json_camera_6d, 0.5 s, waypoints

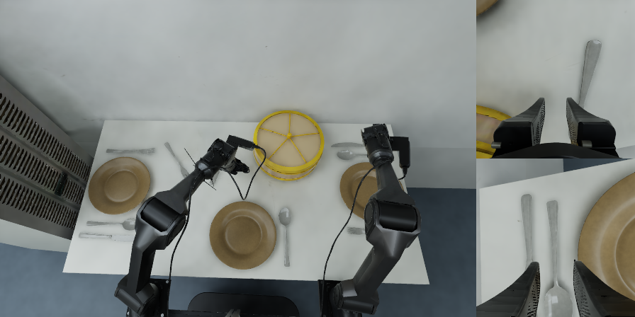R 477 -28 964, 45 15 88, -6 99 -14, 25. L -29 32 1014, 6 24 97, -94 -31 14, 26. Camera 990, -2 -43 -90
{"right": {"position": [0.477, -0.028, 0.964], "rotation": [0.891, -0.014, -0.454, -0.057, 0.988, -0.141], "gripper": 0.025}, "left": {"position": [-0.029, 0.032, 1.014], "rotation": [-0.335, 0.920, -0.203, -0.940, -0.313, 0.135], "gripper": 0.026}}

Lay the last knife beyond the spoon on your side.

{"right": {"position": [0.477, -0.028, 0.964], "rotation": [0.891, -0.013, -0.454, -0.057, 0.988, -0.141], "gripper": 0.025}, "left": {"position": [-0.067, 0.012, 1.049], "rotation": [-0.381, 0.898, -0.220, -0.920, -0.344, 0.186], "gripper": 0.026}}
